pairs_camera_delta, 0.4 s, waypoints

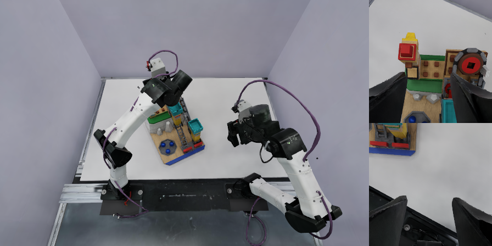R 213 45 759, -35 -16 92, 87 -42 26, 56. L -120 -143 804, -45 -46 77, 87 -44 24, 57. Camera 950, 1 -51 -86

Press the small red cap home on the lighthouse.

R: position x=+0 y=+0 z=+0 | L: position x=-52 y=-10 z=+15 rotation rx=-15.5 ry=+6.4 rz=+0.5 grip=-1
